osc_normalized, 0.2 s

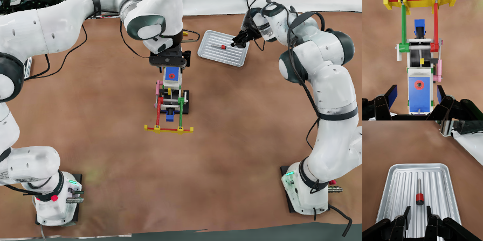R 725 -308 72, 23 59 -77, 93 -36 0, 33. L 358 28 347, -4 0 -100, 9 100 -1, 75. Camera -271 20 1221, 43 -2 -90, -4 -100 0

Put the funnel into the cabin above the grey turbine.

[0.017, 0.053, -0.062, 0.006, -0.003, 0.005, 0.24, 0.000, 0.000, 0.000, 0.000, 0.000, 0.000, -0.72]
